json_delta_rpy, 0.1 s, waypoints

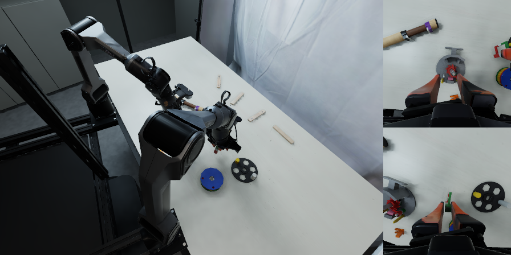R 316 -154 69, 14 10 -98, 35 -94 -4, 13. L 233 12 106, 26 -1 -97, 10 -99 4, 35. Camera 14 -423 688, 33 51 -79, 84 -54 1

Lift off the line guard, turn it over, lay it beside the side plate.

{"right": {"position": {"x": 4.5, "y": -4.8, "z": -15.0}, "rotation": {"roll": -1.8, "pitch": -0.8, "yaw": 1.6}, "grip": 0.00}, "left": {"position": {"x": 5.5, "y": -9.2, "z": -10.9}, "rotation": {"roll": 1.4, "pitch": -3.6, "yaw": -1.4}, "grip": 0.36}}
